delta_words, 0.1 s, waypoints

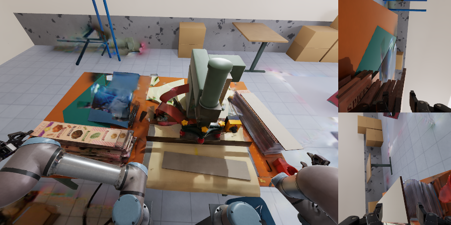R 723 684 317, 33 38 87, -14 93 -35, 57. L -851 754 502, 38 18 91, -1 -98 20, 37. Camera 920, 1 73 68, 100 -2 0

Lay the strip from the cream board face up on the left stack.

R left 1 down 1 tipaway 0 open 1 L left 12 up 2 near 28 tipaway 0 close 1
